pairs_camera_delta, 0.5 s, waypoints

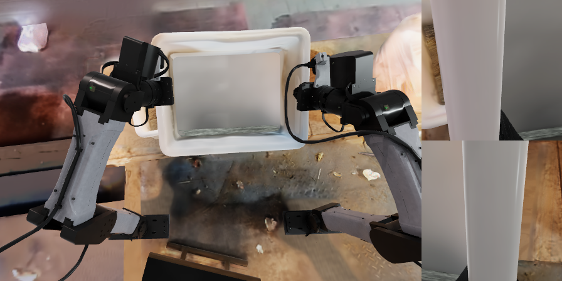R 246 -134 619, -22 -32 92, 98 -9 20, 12. L -129 -134 601, 13 -24 96, 99 -2 -14, 12. Camera 856, -1 -33 -94

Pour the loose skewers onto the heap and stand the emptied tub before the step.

R: position x=+4 y=-10 z=-2 rotation rx=+2.9 ry=+3.6 rz=+0.4 grip=-12 | L: position x=+0 y=-2 z=-2 rotation rx=+1.6 ry=+0.2 rz=+0.4 grip=-12
